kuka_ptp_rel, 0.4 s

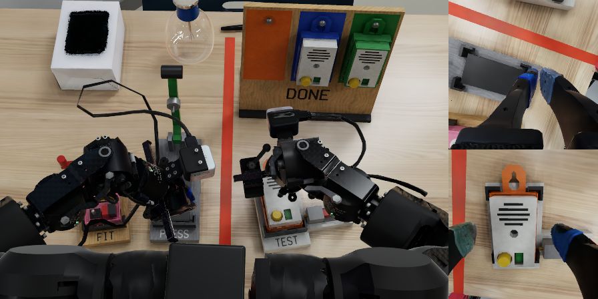R joints 31 33 -61 93 47 -41 -65, 282 -95 87, 27 4 -96, 17 -99 1, 72. L joints -25 -43 53 105 -48 -26 57, 220 51 125, 7 -50 -86, -95 -30 10, 3. Camera -99 -8 1012, 42 1 -91, 2 -100 0

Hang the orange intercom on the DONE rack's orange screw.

R: PTP_REL {A1 -2.91, A2 -1.99, A3 4.00, A4 -1.95, A5 -3.68, A6 2.85, A7 -1.12}
R: GRIP(73.0)
L: PTP_REL {A1 -0.06, A2 0.11, A3 -0.03, A4 0.13, A5 -0.09, A6 0.08, A7 0.23}
L: GRIP(2.9)
